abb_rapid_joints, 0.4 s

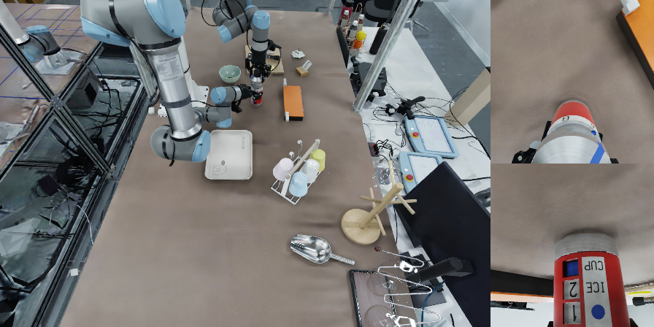R joints 13 -59 76 -6 65 -156, 415 14 86, 61 67 -42, -74 68 1, 68. L joints -30 -142 -95 -77 -112 232, 412 12 166, -2 -3 -100, 86 -50 0, 72. Camera 413 -1138 1000, -3 58 -81, 100 6 0
T_ROB_R: MoveAbsJ [13.1,-58.6,75.9,-6.4,64.8,-156.5], vmax, fine, tool0;
T_ROB_R: g_MoveTo 67.9;
T_ROB_L: MoveAbsJ [-30.5,-141.6,-95.3,-77.0,-112.1,231.6], vmax, fine, tool0;
T_ROB_L: g_MoveTo 71.7;

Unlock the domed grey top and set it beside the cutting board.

T_ROB_R: MoveAbsJ [13.1,-58.7,75.9,-6.8,64.9,-156.5], vmax, fine, tool0;
T_ROB_R: g_MoveTo 27.9;
T_ROB_L: MoveAbsJ [-32.0,-143.4,-98.8,-71.5,-113.1,232.7], vmax, fine, tool0;
T_ROB_L: g_MoveTo 32.0;
